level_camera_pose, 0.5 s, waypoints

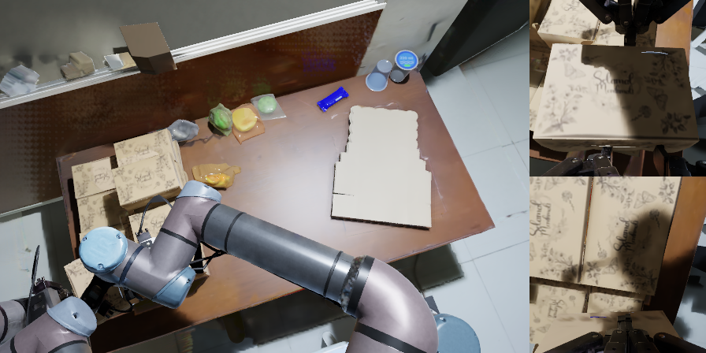R -327 953 46, -19 98 -10, 46 0 -89, 0. L -442 959 -18, 25 96 14, 47 1 -89, 45. Camera 1146, 0 95 30, 100 0 0
R418738261481598490546500411000 L389740245525596514547501411045

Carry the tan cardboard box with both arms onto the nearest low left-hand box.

R418741261480597489546500411000 L389742245526596514546500411045
